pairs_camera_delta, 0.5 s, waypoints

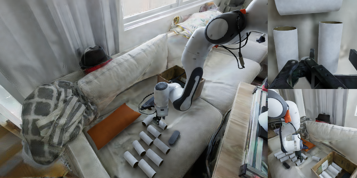R 197 238 957, 12 74 66, 73 -51 45, 65. Camera 1071, -6 -71 -70

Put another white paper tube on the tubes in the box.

position x=+0 y=+25 z=+26 rotation rx=+0.5 ry=+0.5 rz=+1.1 grip=-40
